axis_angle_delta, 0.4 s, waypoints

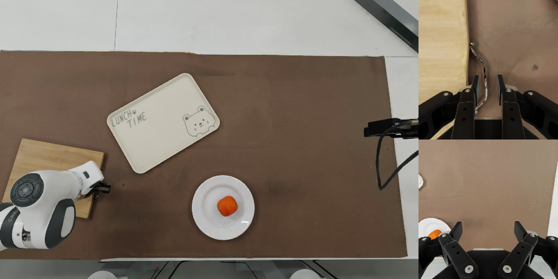R 541 -409 371, 7 3 -100, -5 -100 -3, 88. L 412 374 31, -2 -1 -100, -18 -98 1, 26. Camera 448 0 872, 16 -2 -99, 0 -100 2

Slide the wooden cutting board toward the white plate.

right gripper: 8.8
left position: -0.3 0.2 -1.5; rotation: 0.10 -0.99 0.04 1.0; gripper: 2.6
